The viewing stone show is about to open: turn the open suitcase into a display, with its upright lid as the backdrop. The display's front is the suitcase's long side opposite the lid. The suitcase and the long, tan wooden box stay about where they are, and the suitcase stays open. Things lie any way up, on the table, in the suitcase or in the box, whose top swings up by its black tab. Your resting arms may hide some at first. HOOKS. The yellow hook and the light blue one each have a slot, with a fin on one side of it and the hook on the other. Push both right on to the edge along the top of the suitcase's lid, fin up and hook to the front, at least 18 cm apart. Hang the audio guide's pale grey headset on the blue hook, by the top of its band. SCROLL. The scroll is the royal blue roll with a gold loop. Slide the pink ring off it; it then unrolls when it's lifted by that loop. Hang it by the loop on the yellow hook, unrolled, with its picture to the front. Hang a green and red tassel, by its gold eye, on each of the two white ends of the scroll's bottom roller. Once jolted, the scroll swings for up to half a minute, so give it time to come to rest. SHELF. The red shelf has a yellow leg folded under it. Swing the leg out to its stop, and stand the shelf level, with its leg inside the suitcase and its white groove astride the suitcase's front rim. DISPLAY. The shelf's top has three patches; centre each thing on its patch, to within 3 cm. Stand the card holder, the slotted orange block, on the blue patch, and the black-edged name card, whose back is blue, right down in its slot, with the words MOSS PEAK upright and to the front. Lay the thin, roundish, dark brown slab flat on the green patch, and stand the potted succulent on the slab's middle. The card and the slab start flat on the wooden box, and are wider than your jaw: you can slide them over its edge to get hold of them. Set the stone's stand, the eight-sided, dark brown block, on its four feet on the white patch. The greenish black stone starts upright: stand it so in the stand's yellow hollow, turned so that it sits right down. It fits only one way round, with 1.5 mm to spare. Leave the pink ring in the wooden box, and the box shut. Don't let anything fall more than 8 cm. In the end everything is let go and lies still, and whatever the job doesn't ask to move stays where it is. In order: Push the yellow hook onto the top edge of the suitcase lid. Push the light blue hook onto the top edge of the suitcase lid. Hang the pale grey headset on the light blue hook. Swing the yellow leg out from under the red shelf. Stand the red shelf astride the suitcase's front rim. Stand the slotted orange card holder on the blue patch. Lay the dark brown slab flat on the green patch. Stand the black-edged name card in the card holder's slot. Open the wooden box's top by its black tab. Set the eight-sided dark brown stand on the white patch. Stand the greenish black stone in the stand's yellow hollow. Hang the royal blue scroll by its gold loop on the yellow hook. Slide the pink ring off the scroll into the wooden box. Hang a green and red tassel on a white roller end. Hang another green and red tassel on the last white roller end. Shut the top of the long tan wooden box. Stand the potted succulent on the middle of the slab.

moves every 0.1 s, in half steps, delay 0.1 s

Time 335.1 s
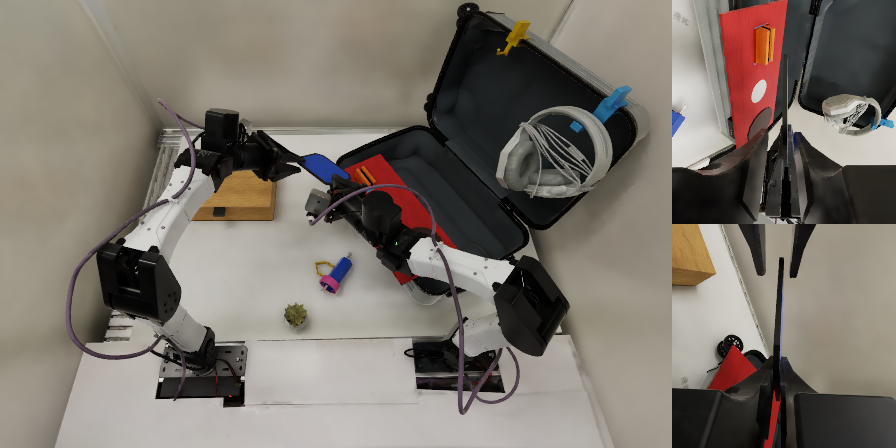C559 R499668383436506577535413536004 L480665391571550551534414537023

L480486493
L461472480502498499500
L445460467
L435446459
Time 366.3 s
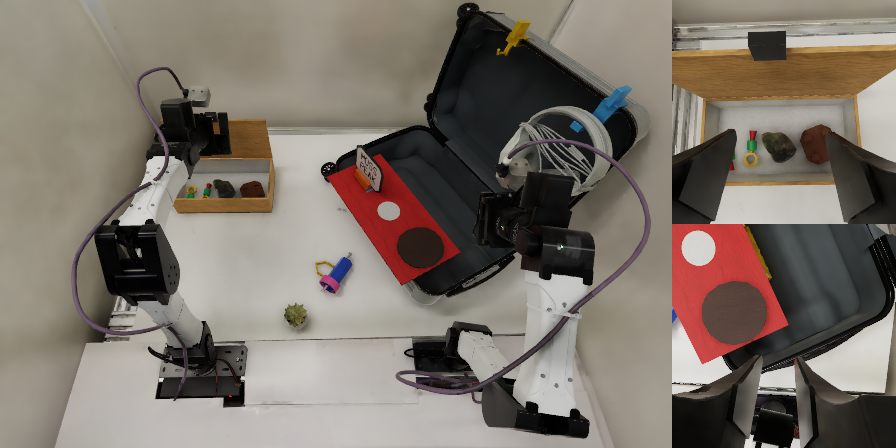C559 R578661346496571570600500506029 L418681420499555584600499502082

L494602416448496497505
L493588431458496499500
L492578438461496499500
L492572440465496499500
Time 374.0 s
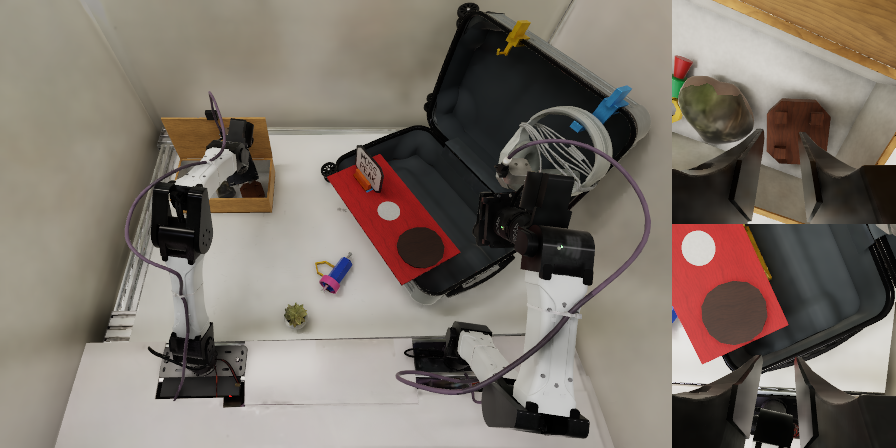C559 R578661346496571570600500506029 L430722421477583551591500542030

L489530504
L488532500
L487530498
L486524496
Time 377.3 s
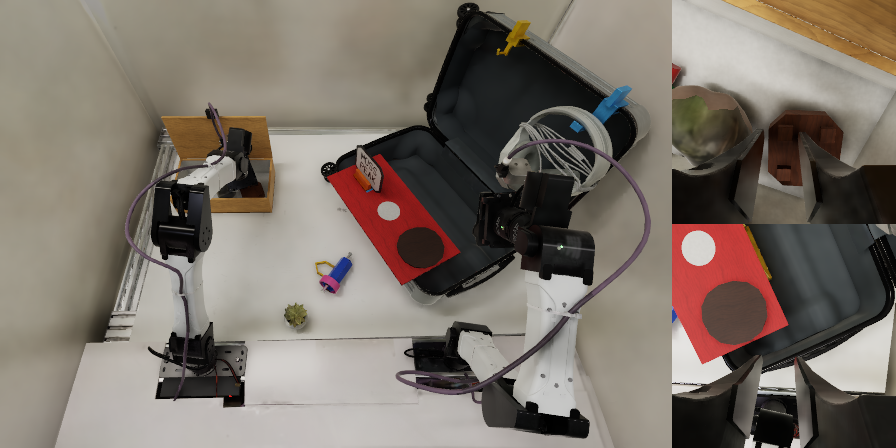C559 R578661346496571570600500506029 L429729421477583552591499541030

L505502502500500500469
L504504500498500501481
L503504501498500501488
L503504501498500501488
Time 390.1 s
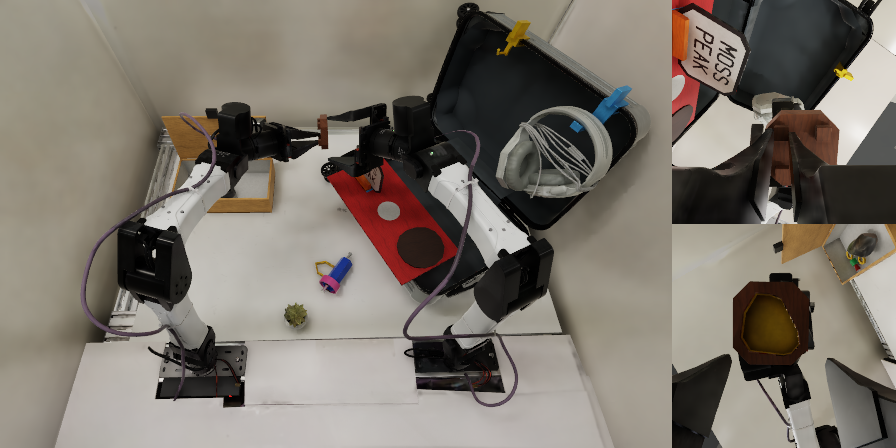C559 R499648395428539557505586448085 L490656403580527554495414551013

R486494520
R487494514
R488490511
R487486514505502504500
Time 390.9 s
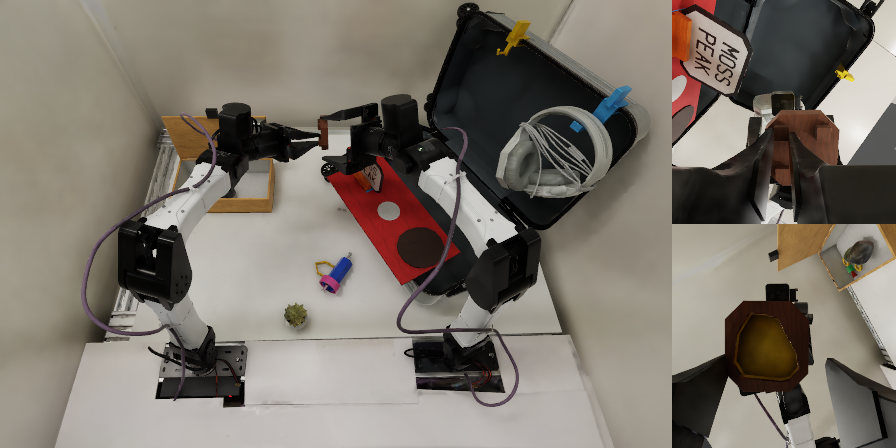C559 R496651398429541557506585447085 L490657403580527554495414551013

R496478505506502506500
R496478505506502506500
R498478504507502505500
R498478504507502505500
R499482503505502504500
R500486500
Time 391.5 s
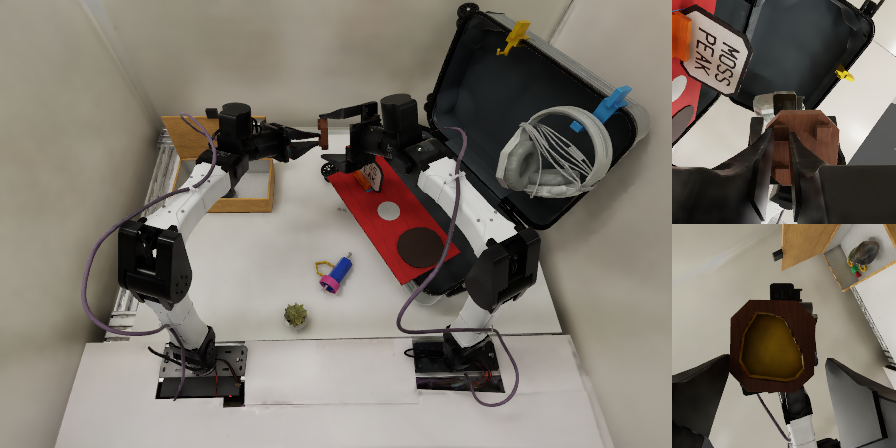C559 R495650399429539559505586449085 L490657403580527554495414551013

R500492500
R501494497
R501494497
R501496497
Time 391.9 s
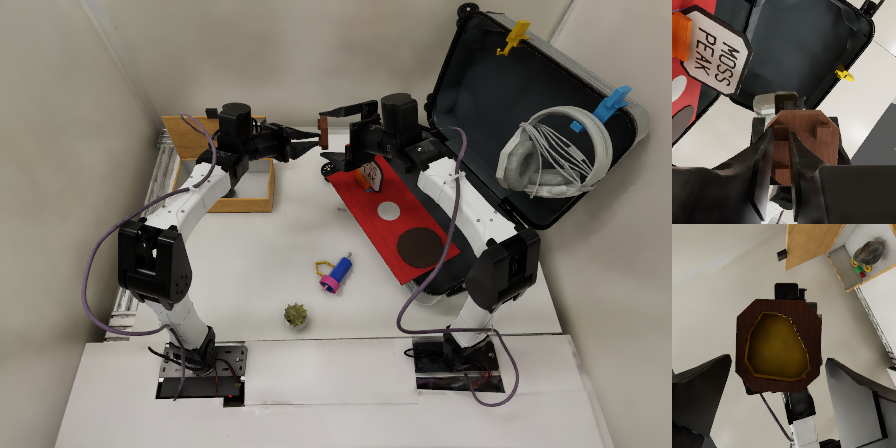C559 R495649399429538559504586449085 L490657403580527554495414551013

R501496497
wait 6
R500502500
R498504501499500503500
R498504501499500503460
R498504501499500503460
R498506501501500502460
R498504501501500502460
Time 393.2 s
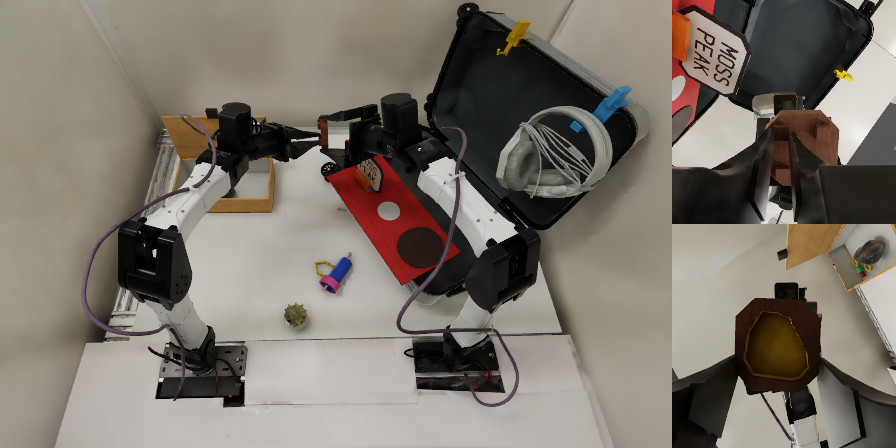C559 R495649399429538559503586449068 L490657403580527554494414551013

R498504501501500502460
R498504501501500502460
R498504501
hold
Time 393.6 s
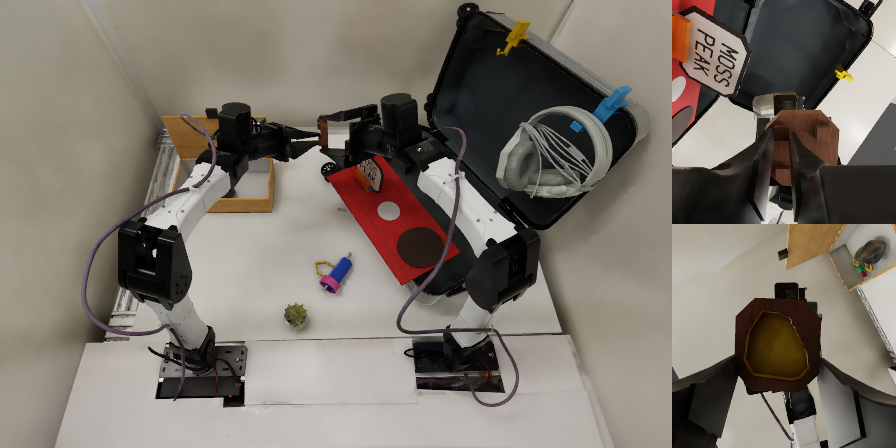C559 R495649399428537559503586449068 L490657404580527554495414551013

hold
hold
hold
hold
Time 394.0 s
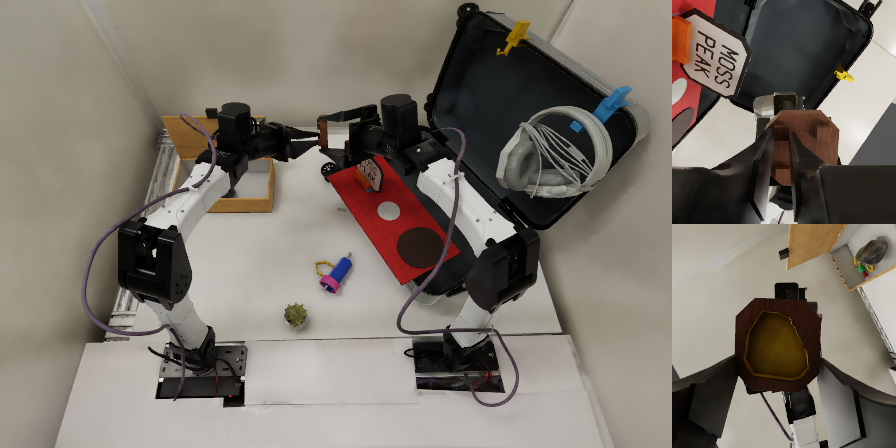C559 R495649399428537559503586449068 L490657404579527554495414551013

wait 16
L502498499499500498520
L502498499499500498520
L502498499500500500518
hold
L498502504505498504500
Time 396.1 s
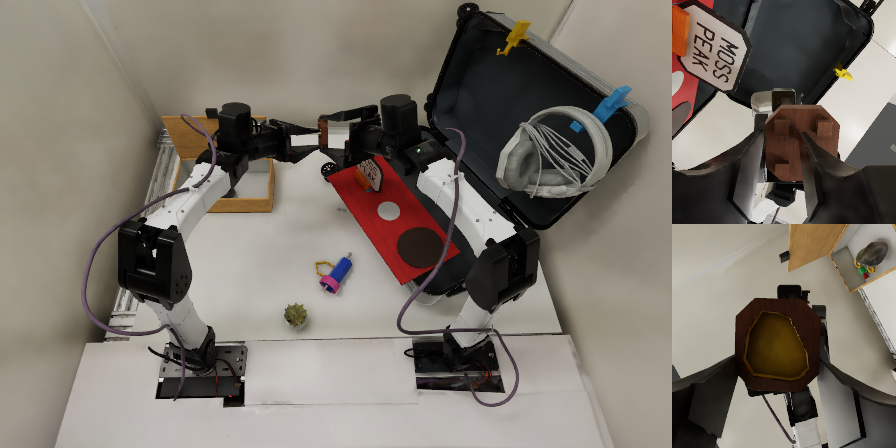C559 R495649400429537560502586449068 L490657403581527553494415553032

R498500497 L498502504
L498502504
L474494491
L452488481504496502500
L435482466
L423476454
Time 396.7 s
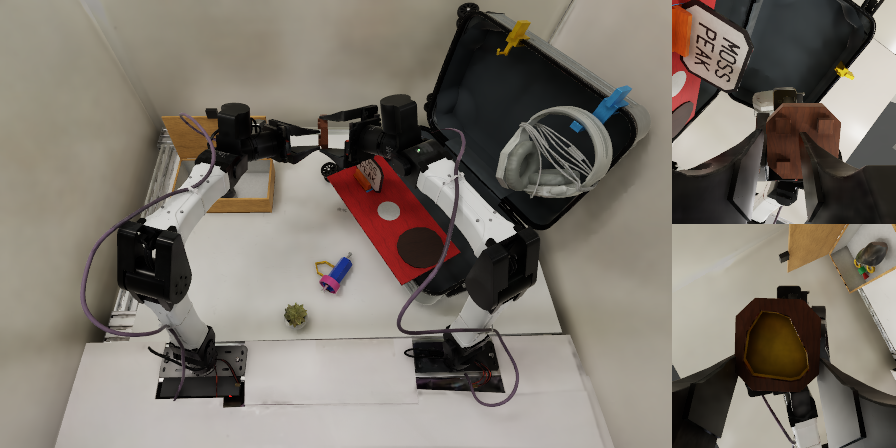C559 R495649400429537560502586449068 L488656401580527553494415552032

L433484471508496509500
L451500491512494516500
R512506489504498491490 L461526513516492528500
R523514480508496482490 L457538529520488535500
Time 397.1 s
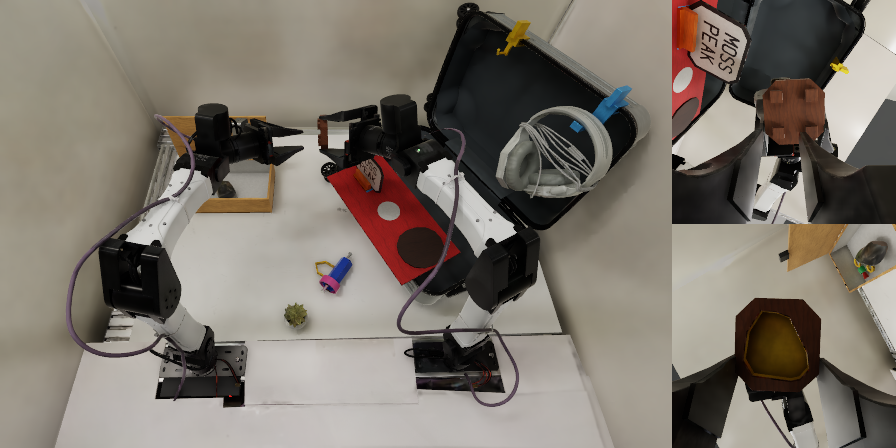C559 R495649399429537560503586449068 L481654398579528555498412548032

R539526459513494470490 L446540542525484544500
R554534444516492459490 L440540552528482546500
R563542437516490452490 L438542558529482550500
R566546438519488448490 L438550558525484552500
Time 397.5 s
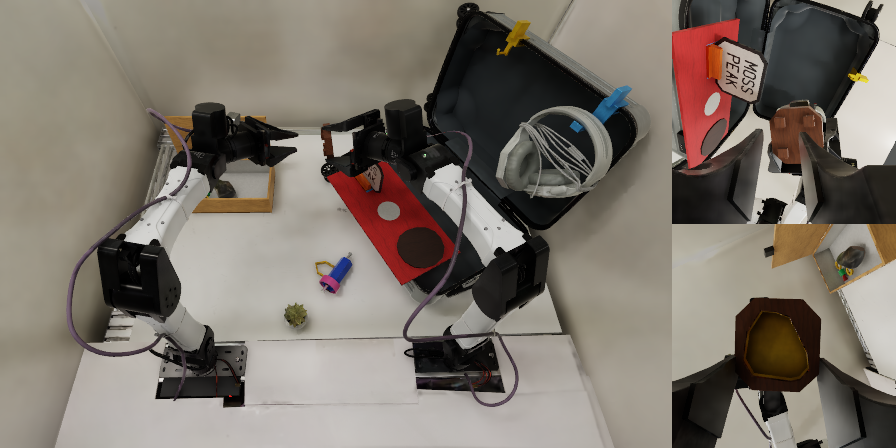C559 R499651391431542558518588457068 L475658402571534562513407536032

R568556441517488445490 L435554555524486555500
R569568443516486443490 L434552554523486556500
R572572448515486441490 L432550550523488556500
R574572449515484441490 L432548550521490557500
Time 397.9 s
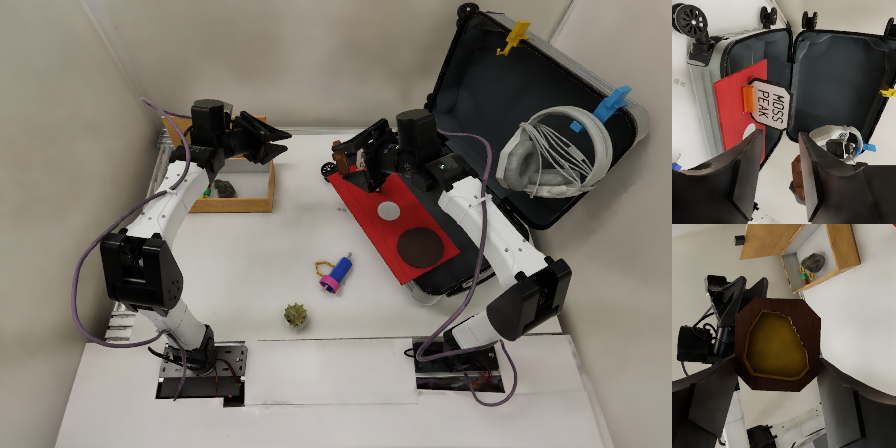C559 R507655381436551557541586469068 L469664408560542569533409526032

R576570452516484443490 L431548548519490558500
R578568456516484443490 L428548548517492559500
R580568462516484443490 L426548544516492560500
R578568467516484443490 L424548545516494560500
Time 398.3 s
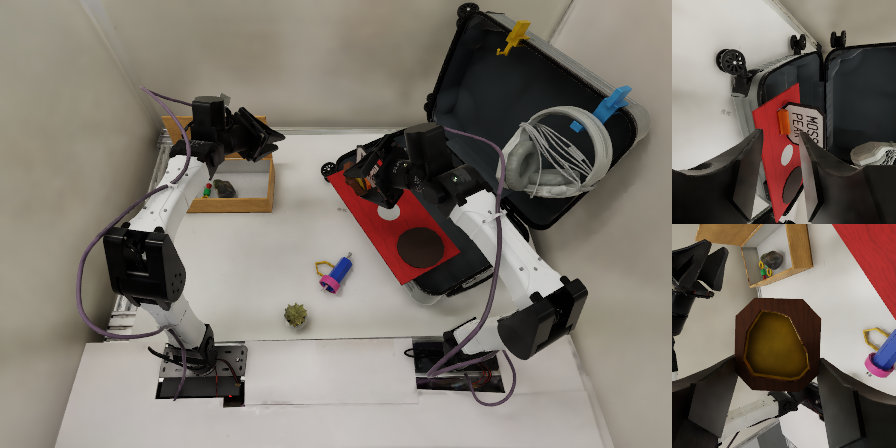C559 R515662372443560556563576483068 L463669413549548573555418517032

R578568476516484443490 L422546544514494561500
R579570481516484443490 L421546543513496559500
R578568488516482443490 L419542544511496560500
R577568493516482443490 L418542542511496560500
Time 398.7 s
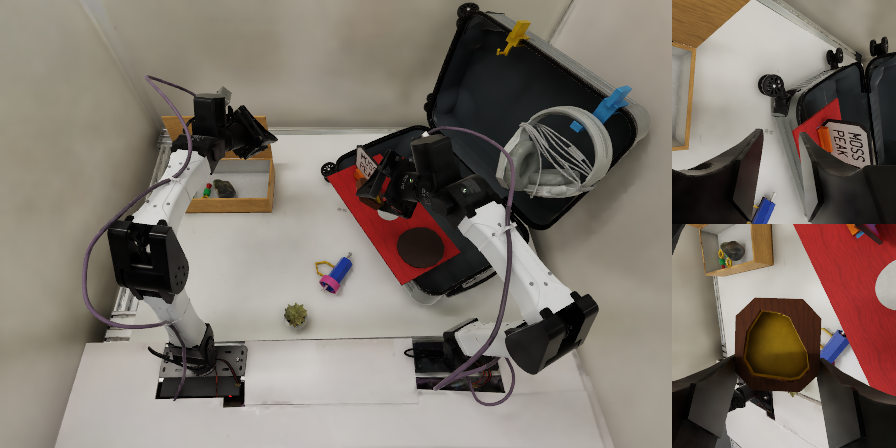C559 R524668368451566557580560499068 L456674418537554576574434511032

R572566501516482443490 L418540542509496561500
R568566507517480445490 L418538542508498562500
R564564516517480445490 L414536544508498562500
R562564525518480446490 L413534545508498562500
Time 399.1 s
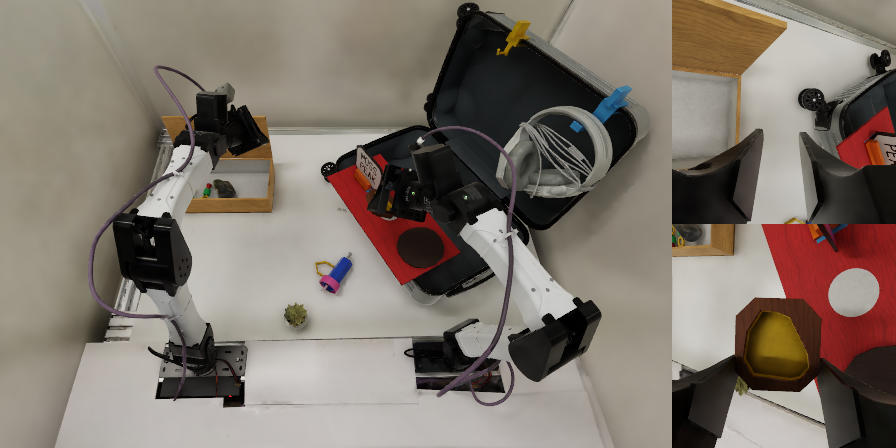C559 R531676367460571558591540514068 L449679423525558578589455505032

R554558538520480450490 L413532545507496561500
R546554545521480456490 L416528543506496556500
R537542548520486463490 L427520537505496545500
R528538549517488470490 L433514531504494539500
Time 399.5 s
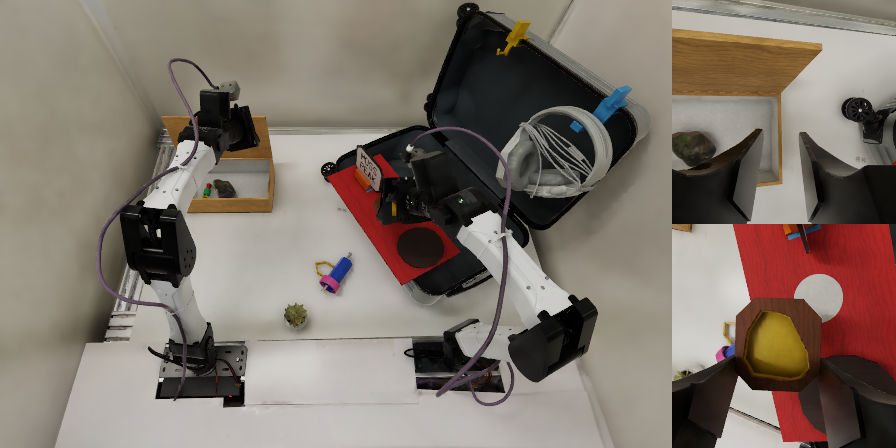C559 R536683369467573560594519529068 L442684428513560579597478501032

R522536547513492474490 L439508530504494532500
R518536545511494478490 L444506527504492528500
R518536540508498482490 L449506524504492523500
R519534538506500483490 L453506522505492520500
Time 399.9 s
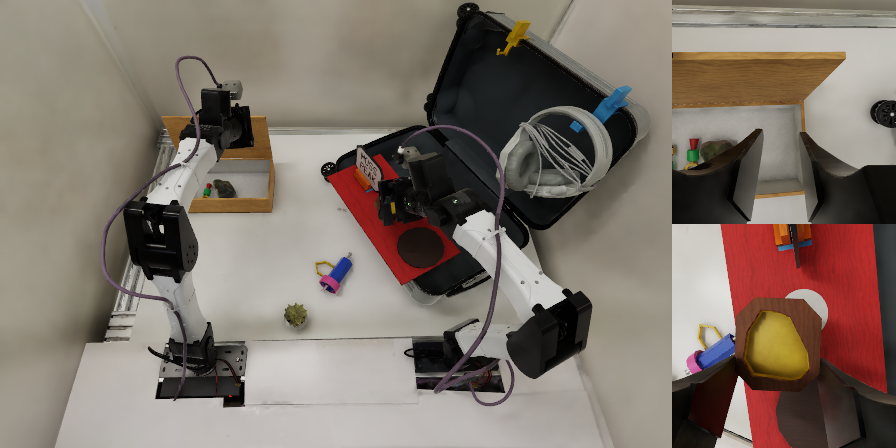C559 R537686373469572562593509536068 L438685430507560580599490499032

R520530535506500485490 L454504524504492519500
R519530533506500485490 L454502524505492518500
R518532531504502486490 L455500526506490515500
R518528527503504489490 L459500521505490513500
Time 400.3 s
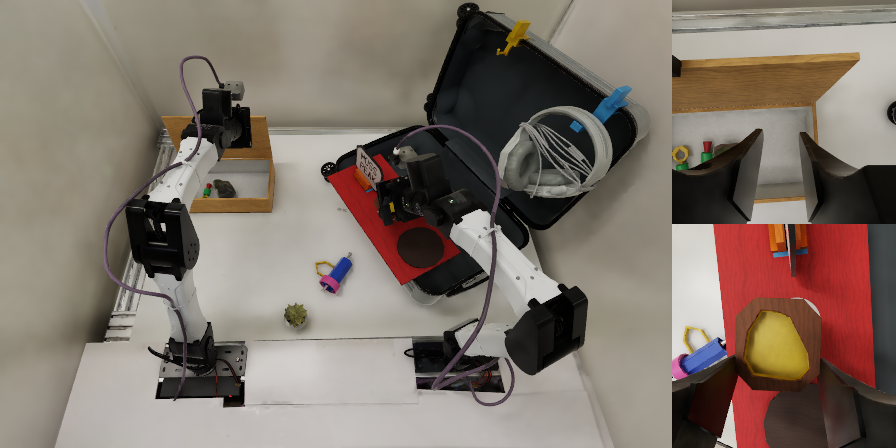C559 R537687375469571564592504540068 L436686431504560580600496498032

R516524523500506491490 L462498519505490509500
R515522519499506494490 L467496519506490506500
R516520516499508494490 L468494516505490504500
R516520516499508494490 L470494517505490504500
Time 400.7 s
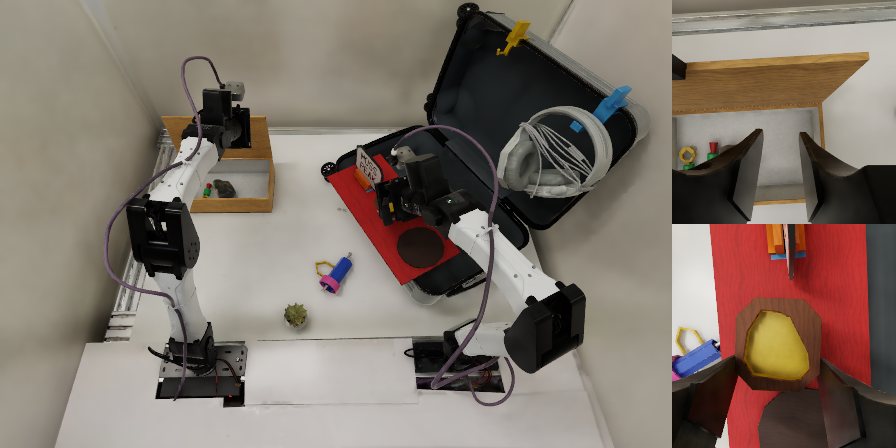C559 R537688376470571564591502541068 L435686432503561579600498498032

R516520516497508495490 L469494515505490504500
R514520513497508495490 L473498513505492504500
R511514507498506497490 L482500508504494502500
R505506504 L493500504
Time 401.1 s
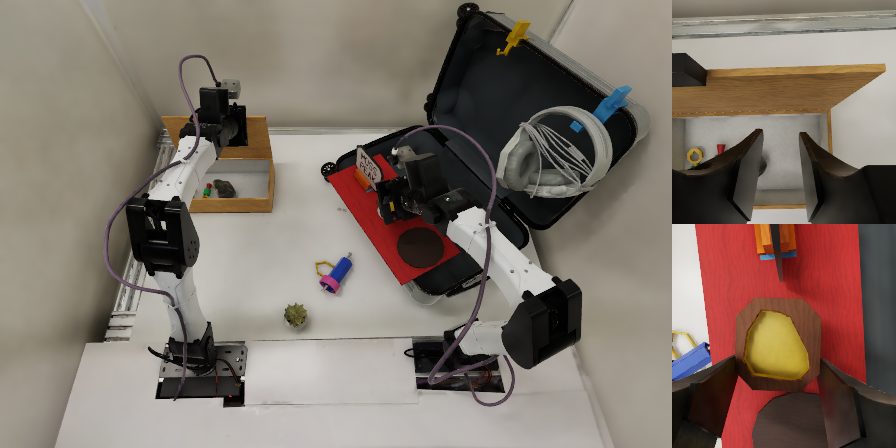C559 R539690378474572564592500538068 L431685434499559581600500502032

hold
L503506498
L503506498
L504508495
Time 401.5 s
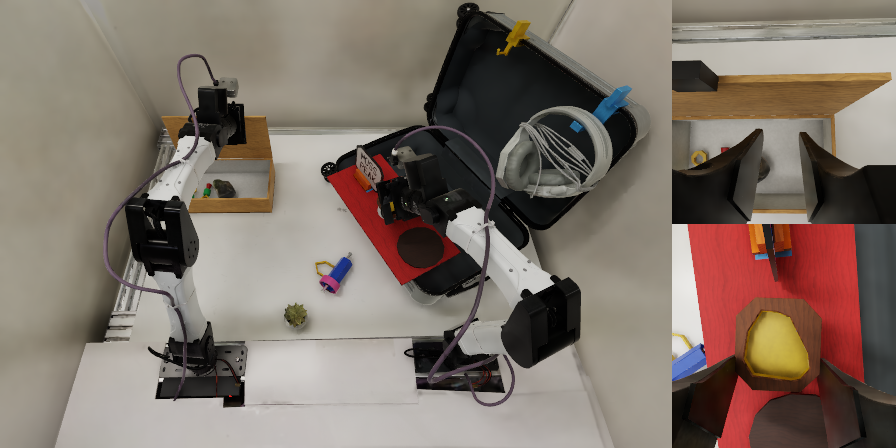C559 R539690378474572565593499538068 L431685434498558582600500503032

L504508495
L502508496
L502508496
L502508496
L502506496
L503504498
hold
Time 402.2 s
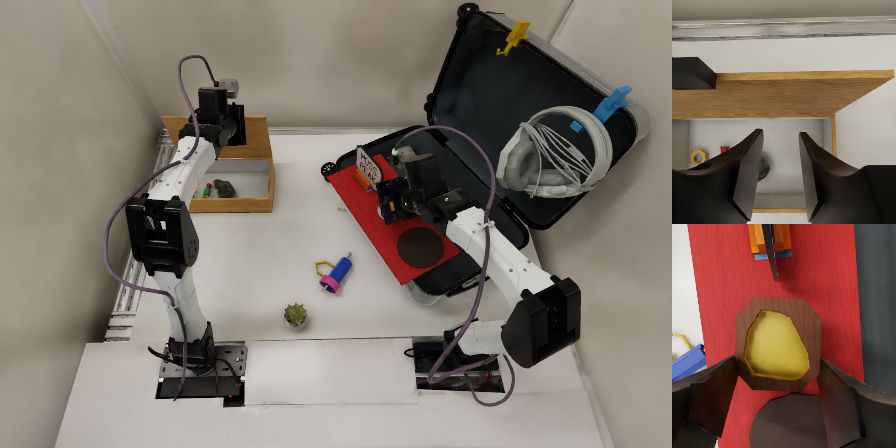C559 R539690378474572565593499538068 L431685434498558581600500503032

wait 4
R501504497
R501508497
R501514497
R502520495
R501518497
R501516497499498503490
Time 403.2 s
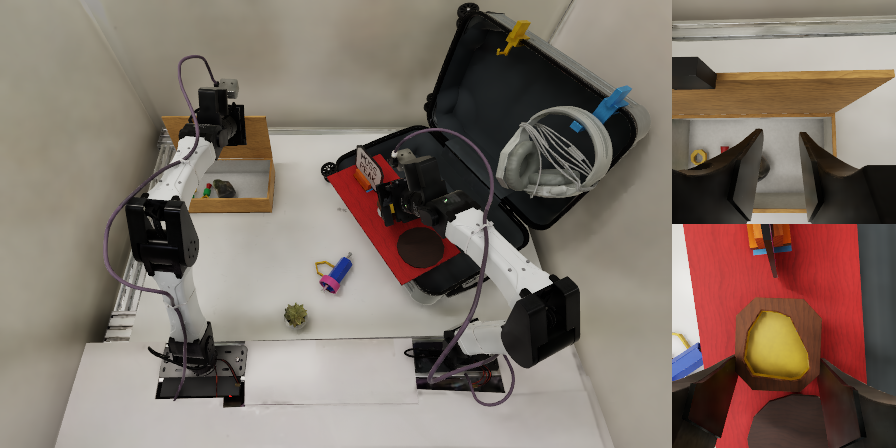C559 R540693378475573564593499538068 L431685434498558581600500503032

R500512500
R499510498
R498514497
R497514495
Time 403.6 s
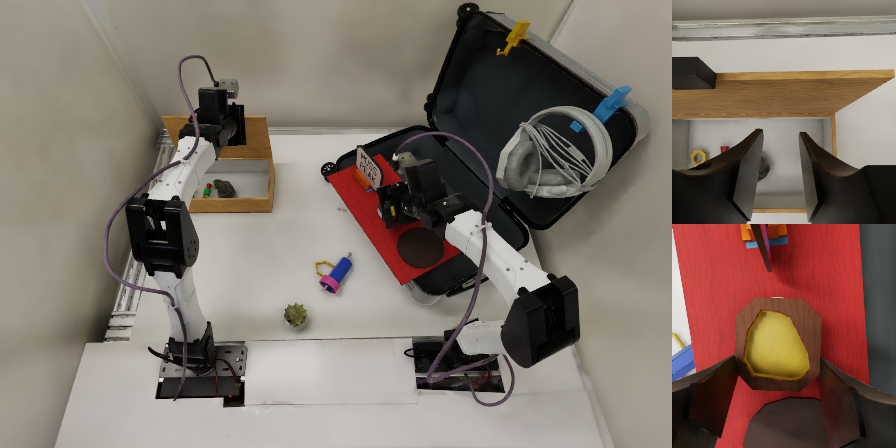C559 R541696378475573564593500537068 L431685434498558581600500503032

R498512497
R498510497
R498510497
R498508497
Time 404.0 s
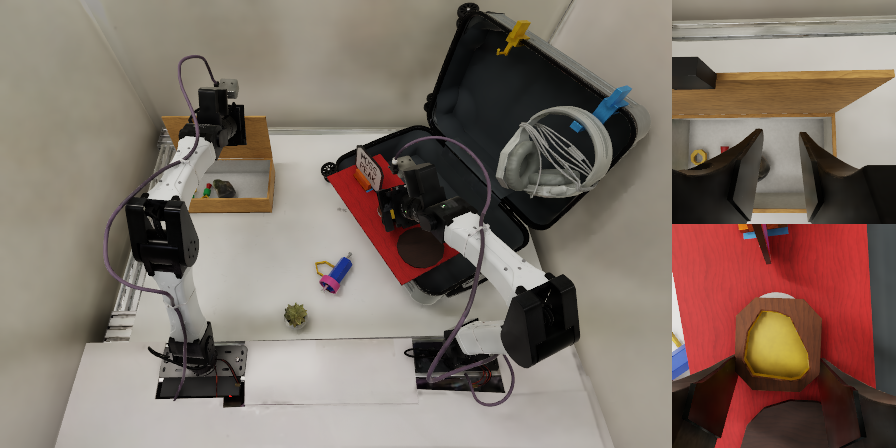C559 R541698378475573563593500537068 L431685434498558581600500503032

R498510497
R501516493
R503518489
R504522486497498502490
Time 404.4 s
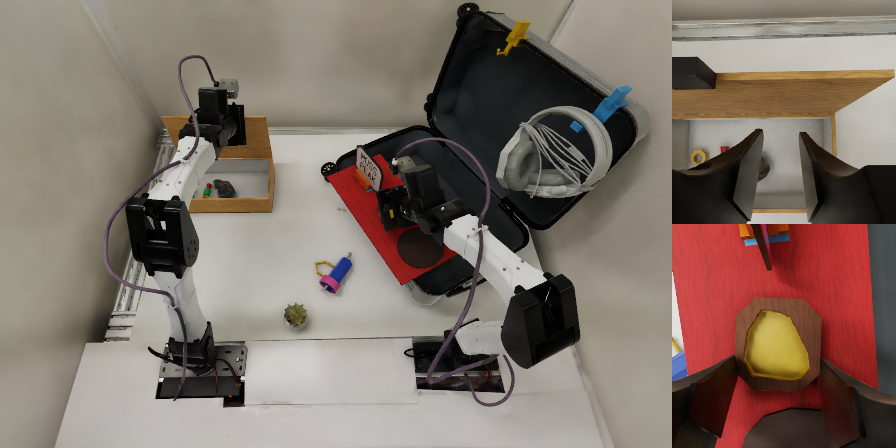C559 R540699379473571565593501537068 L431685434498558581600500503032

R500500500500500500490
hold
hold
hold
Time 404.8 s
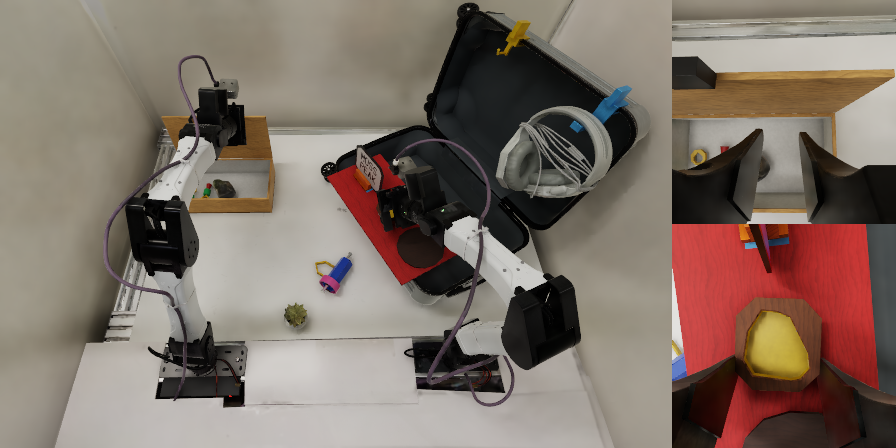C559 R540699379473570566593501537068 L431686434498558581600500503032

R501500497499500498519 L500500512
R501500497499500498519 L499500523
R505488488499500498518 L498498538
R510474476 L498492549
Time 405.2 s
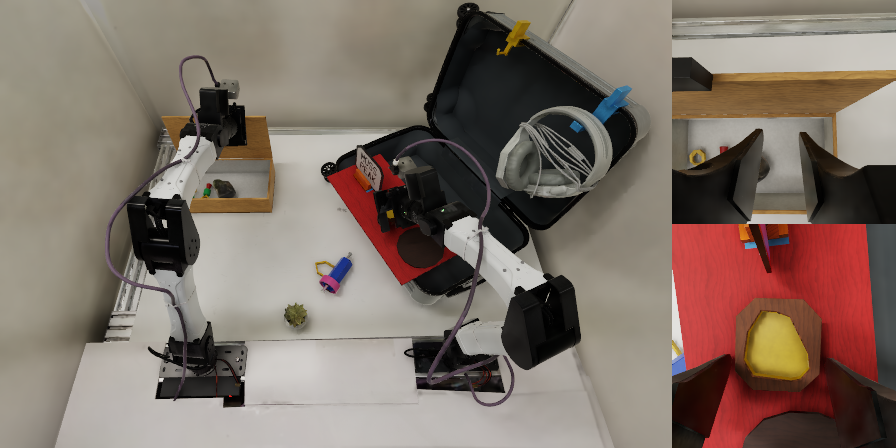C559 R540699379473570566593501537086 L431688436498560580600500503032

R508448466 L499484547
R505420460503496501500 L497484539
R485402465504494502500 L495486532
R466400469504490502500 L494488531
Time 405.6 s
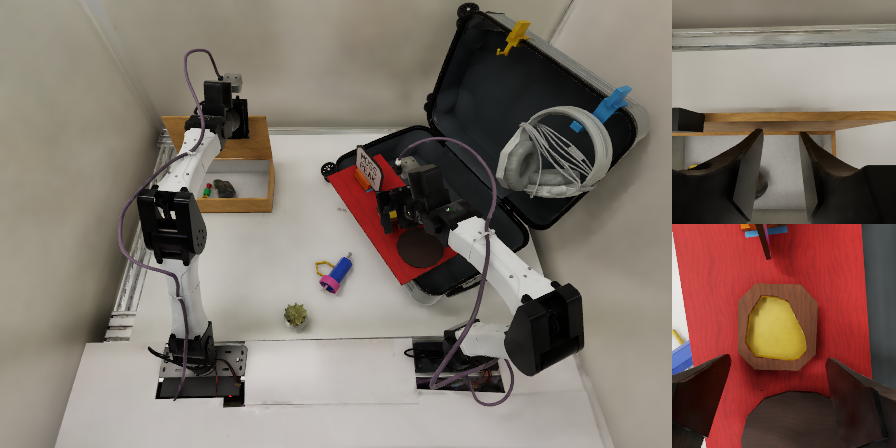C559 R541691376473571566593500537086 L432688442498559580600500503032

R438426468497486499500 L493488529
R426452466495484498500 L492490527
R421474471491486496500 L492488523
R421486471493488495500 L491486517
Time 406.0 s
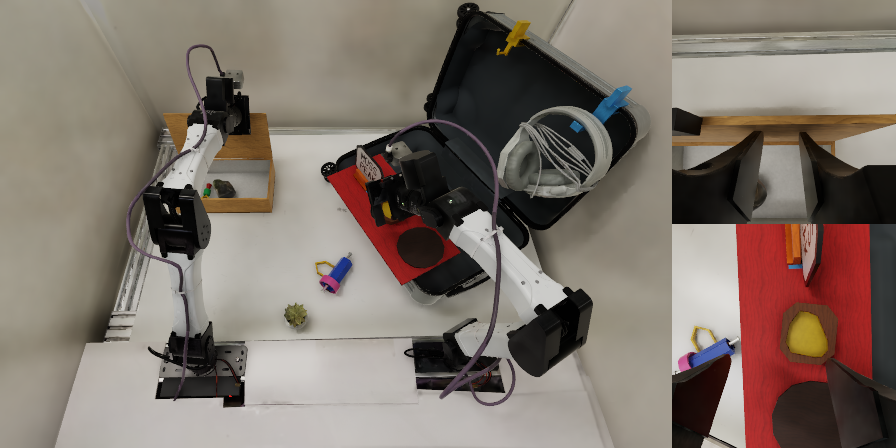C559 R530680372467570564589501546086 L432688446498559580600500503032

R420482472495488496500 L492486509
R416476474498488497500 L491486505
R444478481499494498500 L491484508
R472486491 L488478491
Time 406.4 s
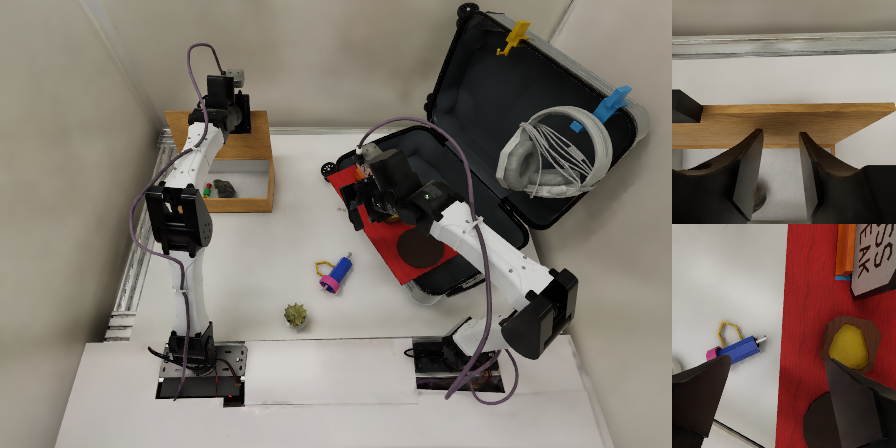C559 R516678369463572559584500554086 L432688447498560580600500503032

R499494494 L486470476
R504494495 L481462451502498499500
R500492496 L478446429
R498492497 L474426430508490493506
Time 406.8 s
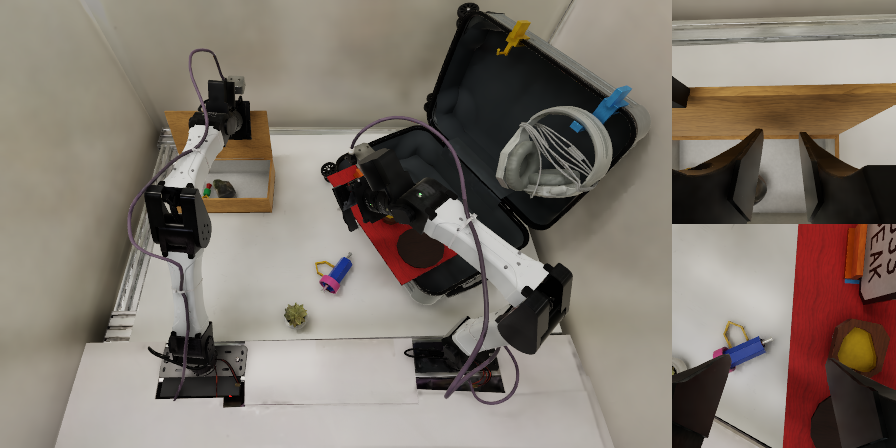C559 R516678369465573559585499552086 L431693441497565576600501503032

R498492497 L472422435508486491506
R496492498 L468444451503476485513
R498494497 L467484454493466479509
R499494498 L464518453482460476515
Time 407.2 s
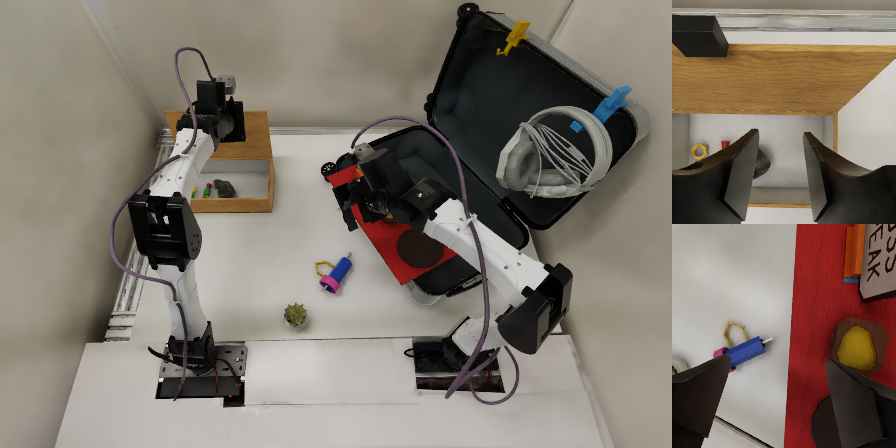C559 R516678368465572559586499552086 L429686434496564577600496508045

L461532451476454474510
L457536448475450475516
L457540448474448478510
L458546450471448482515
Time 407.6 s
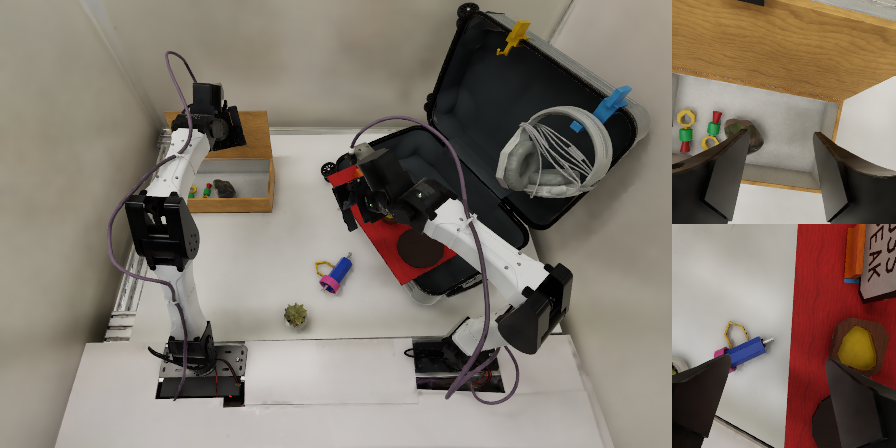C559 R516678368465572559586499552086 L425691427491574567595486528063

L459554452469448485509
L462566453465454490507
L463568454465460495500
L466558457469468499500
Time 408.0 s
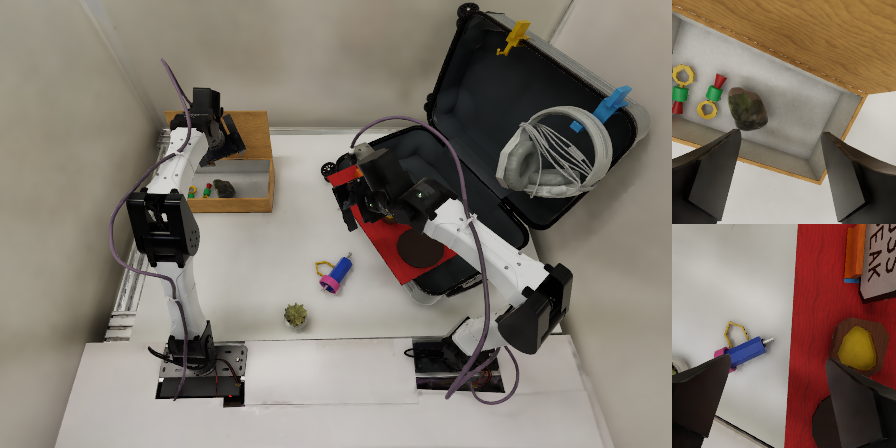C559 R516678368465572559586499552086 L422700421485584552587486547072

L470544464473476501500
L474532471480482505500
L476524477484486504500
L477522479485490506500
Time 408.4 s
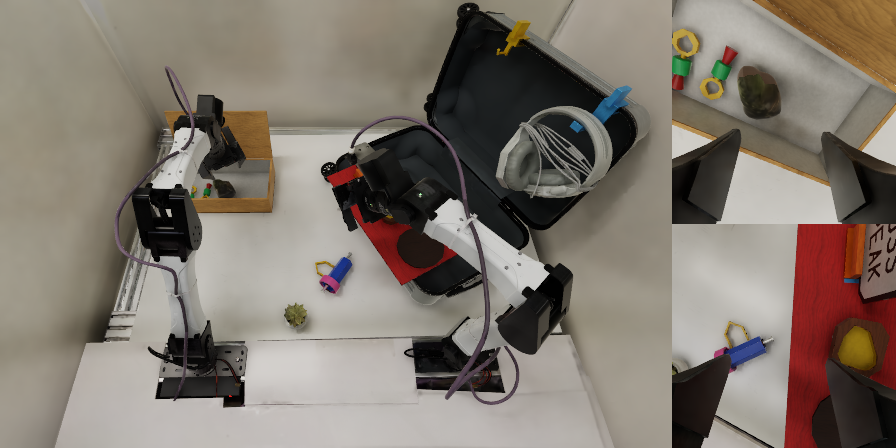C559 R516678368465572559586499552086 L421707417483590541584492553072

L478520481488490507500
L477518483488492507500
L478516485490492506500
L478516485488492507500
